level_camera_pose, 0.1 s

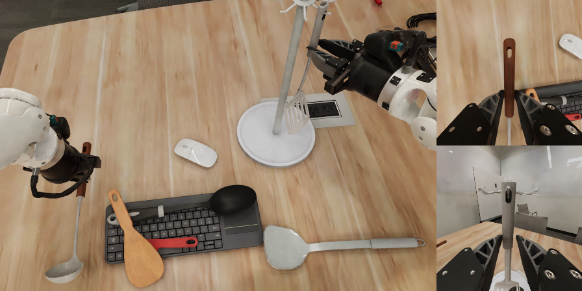R 182 466 516, -65 14 75, 76 -1 66, 28. L -296 694 365, 11 98 17, 99 -11 0, 18. Camera 800, 0 84 55, 100 0 0
R546616379435514575576499566028 L426674341511598517599489500018

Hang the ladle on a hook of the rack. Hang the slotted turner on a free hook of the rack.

R546616378435514575576499566028 L430671343514597521599487495000
